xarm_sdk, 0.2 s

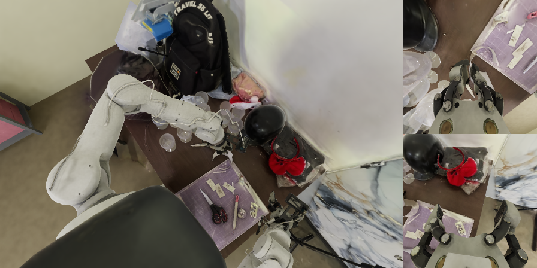R 457 -242 175, 81 12 -57, 16 -99 1, 120. L 447 85 98, 18 -37 -91, -89 -45 0, 3. Camera 206 0 997, 22 24 -95, 74 -67 0
right.set_servo_cartesian([456.5, -241.6, 175.2, 178.8, -55.0, 10.2])
right.set_gripper_position(850)
left.set_servo_cartesian([446.5, 85.0, 98.2, 179.7, -24.4, -63.1])
left.set_gripper_position(21)

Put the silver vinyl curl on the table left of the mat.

left.set_servo_cartesian([448.7, 82.3, 109.8, 179.8, -24.9, -63.1])
left.set_gripper_position(0)
